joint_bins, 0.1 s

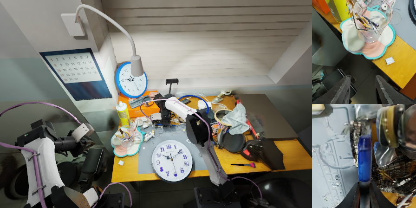R joints 28 142 122 -71 0 -57, 418 -63 35, -1 -2 -100, 100 -8 -1, 9. L joints 36 71 67 -81 38 80, 224 320 227, 42 -45 -79, -73 -69 1, 28. Camera -66 27 822, 65 -4 -76, -6 -100 0

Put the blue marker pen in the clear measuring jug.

128 129 140 117 128 128 13 128 128 128 128 128 128 80
